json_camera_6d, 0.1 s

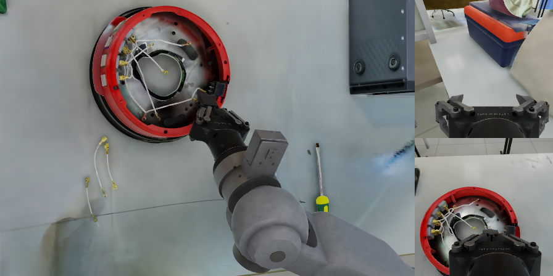R -12 -76 874, -29 -64 72, 90 7 43, 0. L -664 119 512, 12 -71 69, 79 49 36, 102. Camera 896, 43 3 -90
{"right": {"position": [-0.012, -0.076, 0.874], "rotation": [0.324, -0.769, -0.551, 0.900, 0.072, 0.429], "gripper": 0.000}, "left": {"position": [-0.664, 0.119, 0.512], "rotation": [0.597, -0.506, -0.622, 0.793, 0.488, 0.364], "gripper": 0.102}}

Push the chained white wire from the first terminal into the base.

{"right": {"position": [-0.031, -0.088, 0.886], "rotation": [0.324, -0.770, -0.550, 0.901, 0.074, 0.428], "gripper": 0.000}, "left": {"position": [-0.664, 0.119, 0.512], "rotation": [0.597, -0.506, -0.622, 0.793, 0.488, 0.364], "gripper": 0.102}}
